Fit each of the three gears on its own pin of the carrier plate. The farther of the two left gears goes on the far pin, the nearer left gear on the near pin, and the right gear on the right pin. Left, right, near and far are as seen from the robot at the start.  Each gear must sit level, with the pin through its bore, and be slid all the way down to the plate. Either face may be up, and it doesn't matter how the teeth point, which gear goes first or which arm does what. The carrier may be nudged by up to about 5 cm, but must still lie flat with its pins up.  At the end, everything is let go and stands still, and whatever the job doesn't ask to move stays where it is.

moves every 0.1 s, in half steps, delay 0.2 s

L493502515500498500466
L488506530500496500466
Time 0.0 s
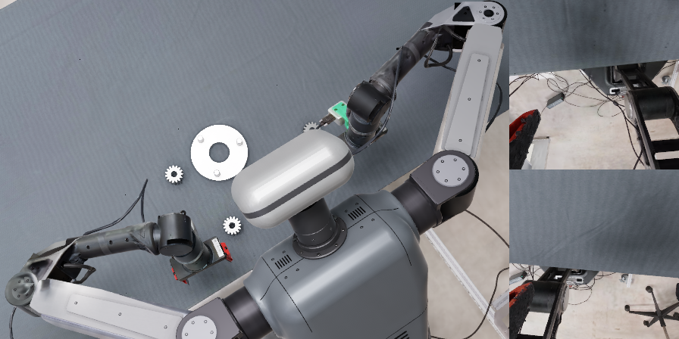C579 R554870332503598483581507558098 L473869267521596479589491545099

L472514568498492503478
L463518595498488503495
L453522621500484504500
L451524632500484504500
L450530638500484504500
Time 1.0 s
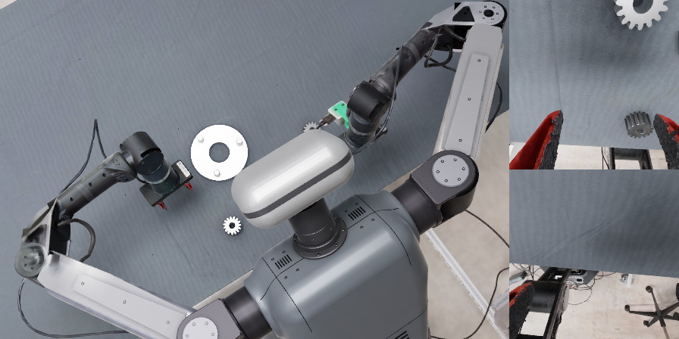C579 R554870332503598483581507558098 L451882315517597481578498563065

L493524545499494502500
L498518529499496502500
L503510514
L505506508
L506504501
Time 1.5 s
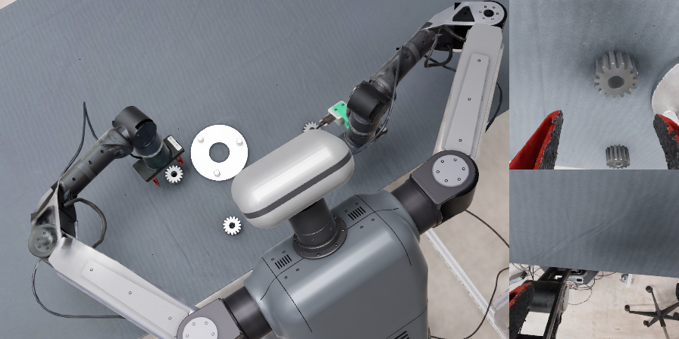C579 R554870332503598483581507558098 L448885324517597481575500566065

L504504500
L504504500
L504504500
L503504502
L502502501
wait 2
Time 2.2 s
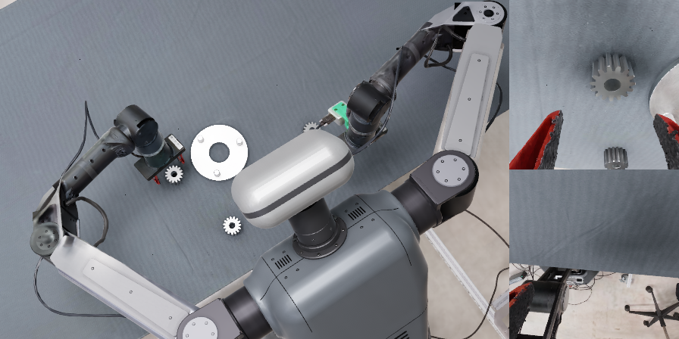C579 R554870332503598483581507558098 L449886324517597481575500566065

hold
L504512500500492500500
L506524501500486500500
L509542501501482498500
L509556501501482498500
L507554497498490499500
L503546495
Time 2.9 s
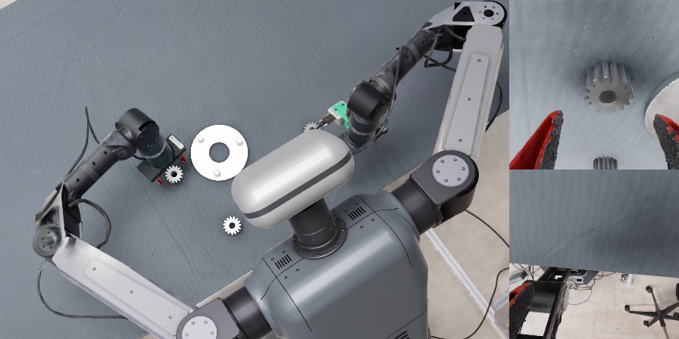C579 R554870332503598483581507558098 L450893325518597484567500574065

L503530499
L504522500
L502510501501500498460
L503504499501500498460
L500500500500498500460
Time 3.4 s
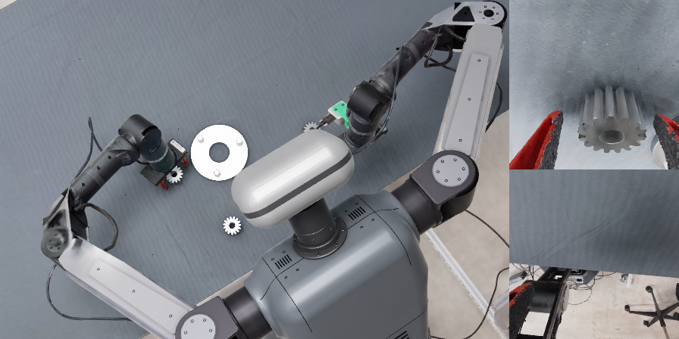C579 R554870332503598483581507558098 L450900324519597483566500575052

L500500500500498500460
L499500502500500500460
L500500500500500500460
hold
hold
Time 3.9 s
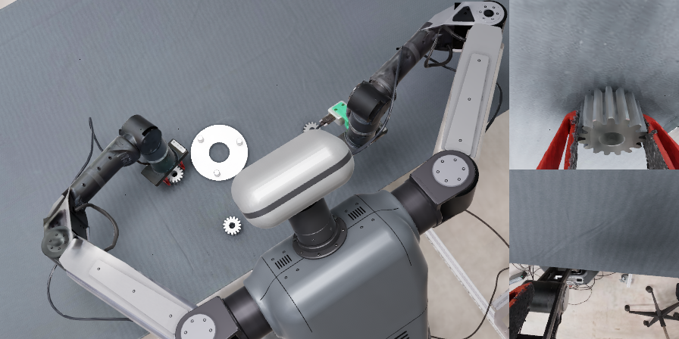C579 R554870332503598483581507558098 L450900324519597483566500575042

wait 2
L500484500
L500470500
L503440507
L502414515
L516422543
L532442562
L558470581
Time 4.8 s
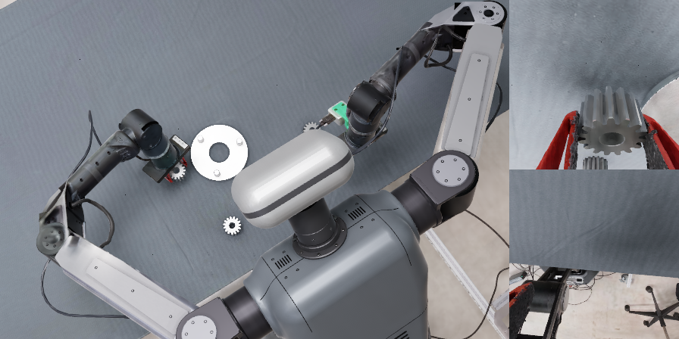C579 R554870332503598483581507558098 L452889326520596483565500576042

L572484589
L565502578
L556510561
L534516533
L518520513
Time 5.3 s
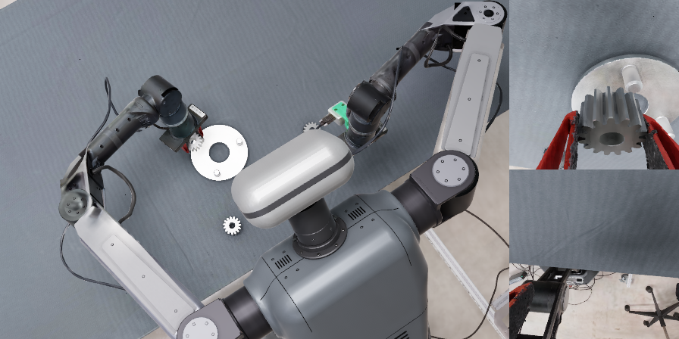C579 R554870332503598483581507558098 L465888345520597483565500576042

L506512501
hold
hold
L499496502
L499496502
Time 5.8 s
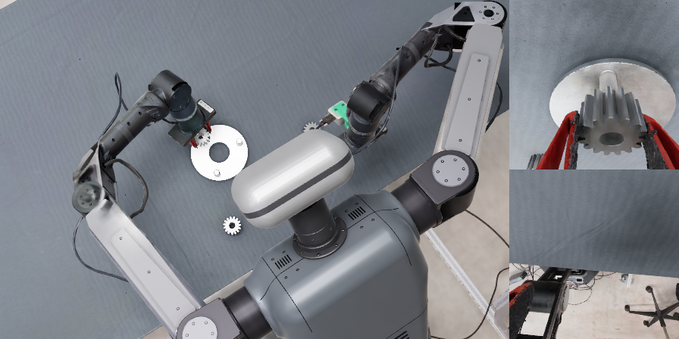C579 R554870332503598483581507558098 L466890345519597483566500575042

L499496502
L499496502
L499496502
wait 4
L496502502
L493502503
L494506501
L499508502
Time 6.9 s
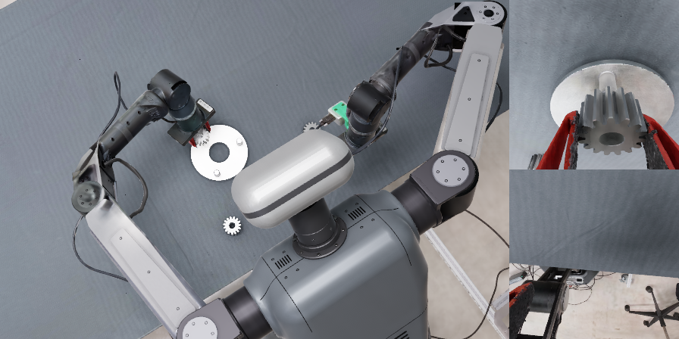C579 R554870332503598483581507558098 L465890346519597483566500575042

L500512500
L501514498
L502516497
L503516499
L503518499
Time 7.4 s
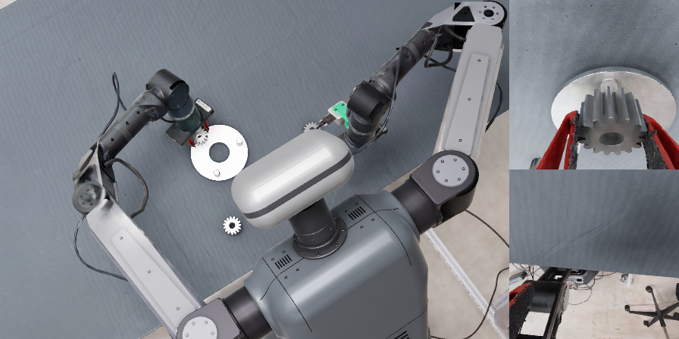C579 R554870332503598483581507558098 L465891346519597483566500575042

L504522498
L501524498
L501524498
L501522498
L501522498
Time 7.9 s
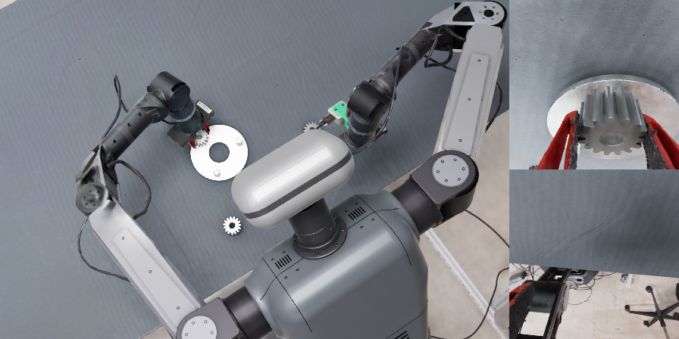C579 R554870332503598483581507558098 L465895346519597483566500575042

L501518498
L503514499
L503510499
L503506499
L503506499
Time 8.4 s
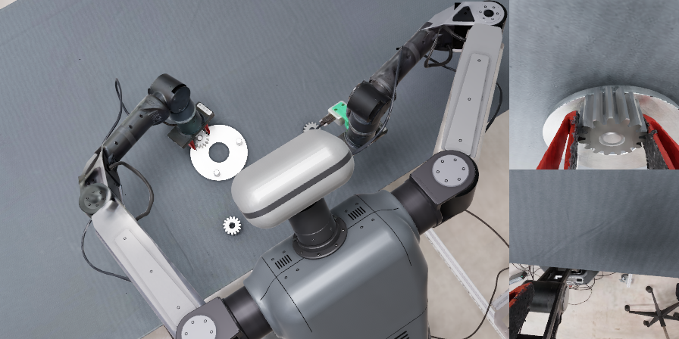C579 R554870332503598483581507558098 L465898346519597483566500575042

L503506499
L503506499
L501504498
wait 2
L499502502502500501523
L499502502502500501523
L500502500500500500520
L501500494
L500500496
hold
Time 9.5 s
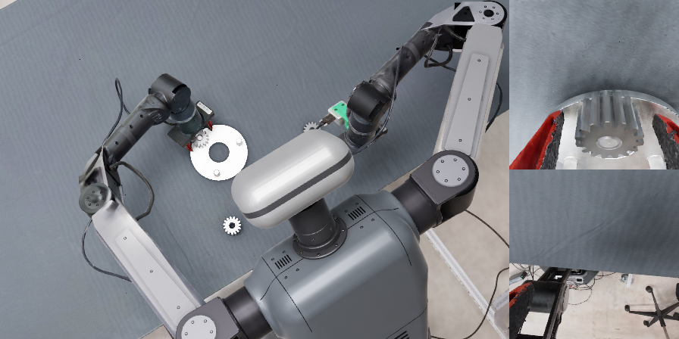C579 R554870332503598483581507558098 L465898346519597484566500575063

hold
L501484498
L501468498
L499440494
L494418494502498501500
L499430471502496501500
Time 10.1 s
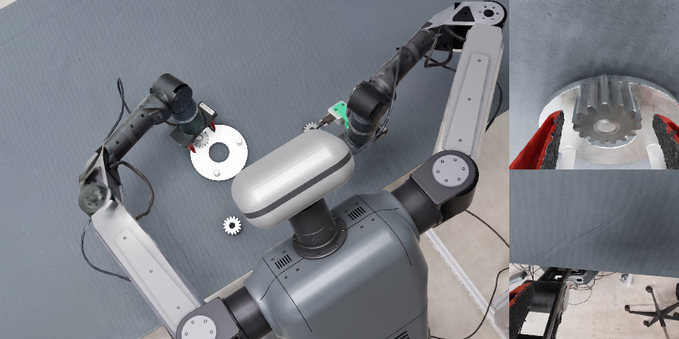C579 R554870332503598483581507558098 L468892345521596482566500575063

L506452449502494501500
L522482408500494500500
L530500382498494499500
L537510365497494498500
L538512363497492498500
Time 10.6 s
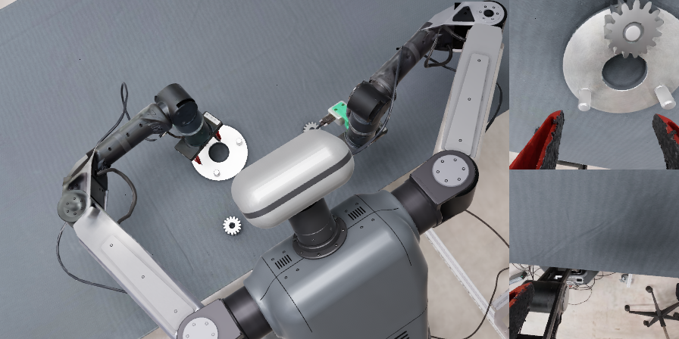C579 R554870332503598483581507558098 L473883330521596484562500578063

L536510374499494497500
L530510387499494497500
L524510409497494498500
L520508425497494498500
L512506451
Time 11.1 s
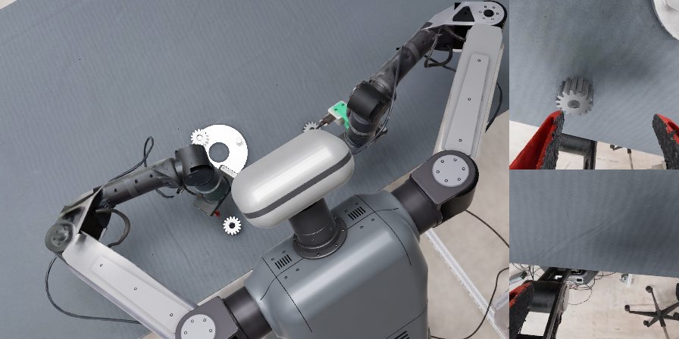C579 R554870332503598483581507558098 L483885302524596484557499582063

L507504466
L500502486
L497502493
L496502500
L496500500
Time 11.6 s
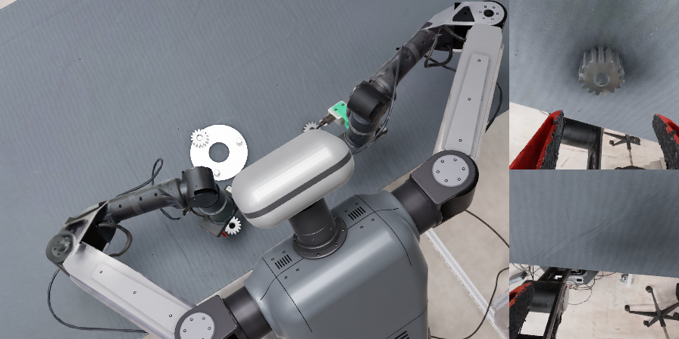C579 R554870332503598483581507558098 L486886295525595484556499583063

L496500500
L494500501
L494500501
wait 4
L501512498500492500500
L499524497500484500500
L500544493498480499500
